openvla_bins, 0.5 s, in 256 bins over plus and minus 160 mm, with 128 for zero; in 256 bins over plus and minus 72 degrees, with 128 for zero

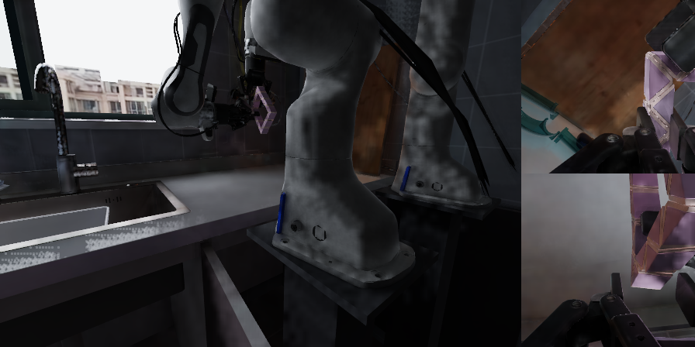R -25 -268 830, -4 98 19, -88 6 -47, 44. L -18 -217 807, 90 -9 43, 31 -57 -76, 15. Camera 183, 0 -98 -19

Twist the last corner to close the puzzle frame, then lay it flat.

153 93 135 128 128 128 127 128 142 133 132 124 156 1
